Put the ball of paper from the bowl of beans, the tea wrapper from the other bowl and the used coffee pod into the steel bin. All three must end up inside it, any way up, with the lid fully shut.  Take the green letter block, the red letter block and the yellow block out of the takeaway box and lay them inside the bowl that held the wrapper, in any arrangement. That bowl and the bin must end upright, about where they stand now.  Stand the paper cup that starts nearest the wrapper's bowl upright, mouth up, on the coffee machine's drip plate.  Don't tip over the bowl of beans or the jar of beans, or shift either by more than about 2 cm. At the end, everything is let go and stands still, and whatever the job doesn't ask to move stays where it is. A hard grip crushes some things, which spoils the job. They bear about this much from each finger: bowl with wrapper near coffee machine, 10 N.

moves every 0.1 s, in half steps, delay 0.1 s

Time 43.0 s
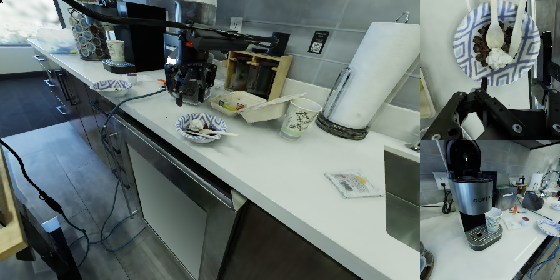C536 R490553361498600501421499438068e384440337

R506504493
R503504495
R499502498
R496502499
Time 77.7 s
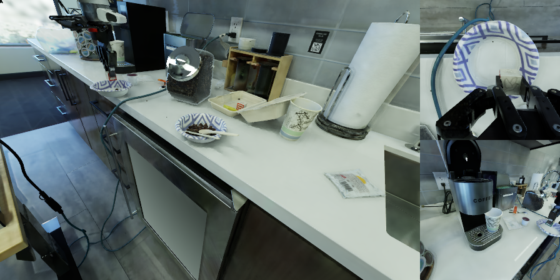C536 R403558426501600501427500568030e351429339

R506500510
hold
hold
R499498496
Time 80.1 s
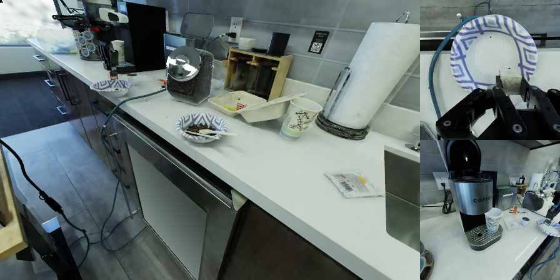C536 R404557428501600500427500569030e352429340

R504538501500512500490
R507544506502508500490
R507544512
R509542515
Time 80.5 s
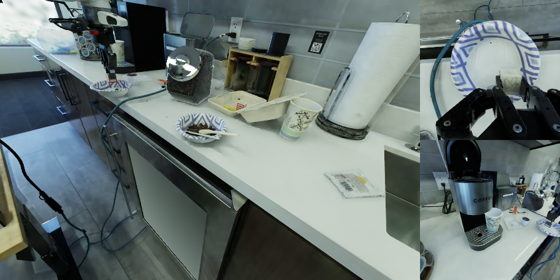C536 R403560426500600499431501572030e353429340

R509538515
R509536515
R509534515
R509532515
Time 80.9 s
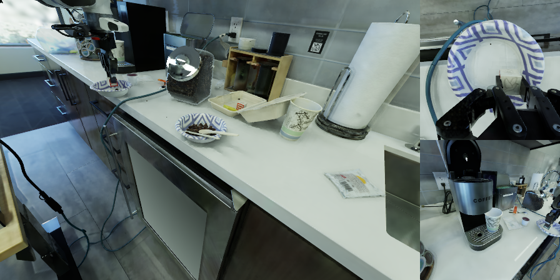C536 R403564426500600499431501572030e355430342

R509528515
R509524515
R509520515
R507516514
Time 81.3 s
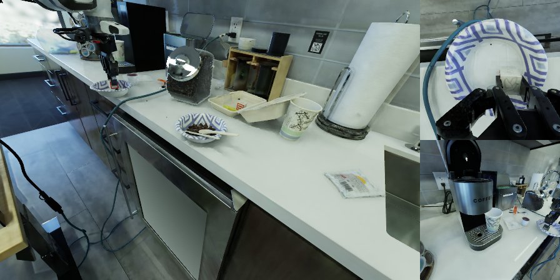C536 R403566426500600499431501572030e356431343

R507514514
R507514514
R505514512
R504510509
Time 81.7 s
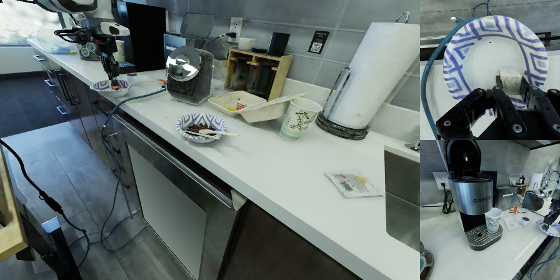C536 R404567427500600500431500573030e357431344

R502506507
R503500505
R501496504
R501494504
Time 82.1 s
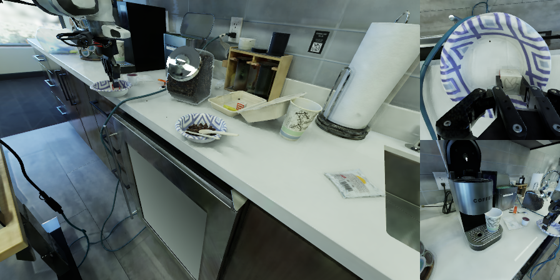C536 R404569427500600501431500573030e358431345

R501496504
hold
hold
hold
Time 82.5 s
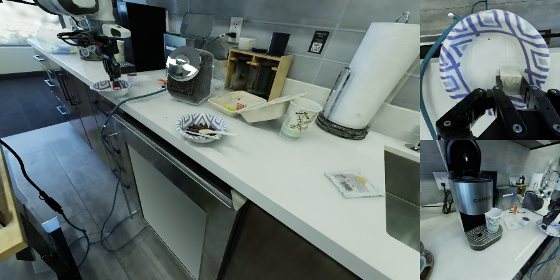C536 R404568428501600501431500573030e358431345

hold
R499500498498502500514
R499500498498502500509
R499500498498500501509
hold
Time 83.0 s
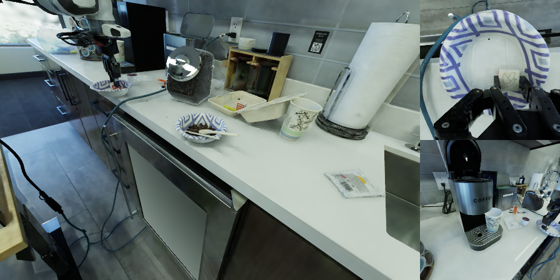C536 R404568428501600501432500573037e358431345

hold
hold
hold
hold
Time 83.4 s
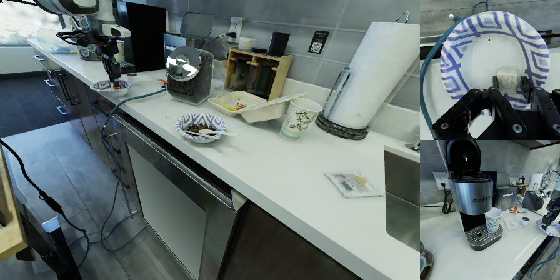C536 R404568428501600500432500573039e358431345

hold
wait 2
R500450498
R502400499
R511384488502500500500
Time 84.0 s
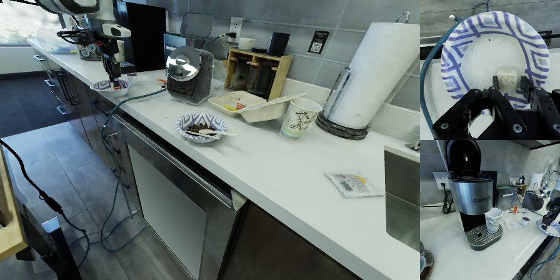C536 R404566428500600499432501573039e357431344

R518382478
R534412455506502500500
R547442438506504501500
R537470445506504501500
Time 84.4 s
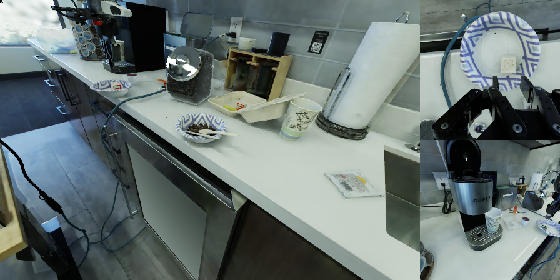C536 R409551426501600500432501574039e352429338

R540488440505504503500
R541496436505504503500
R547496427505504503500
R555494423506504501500
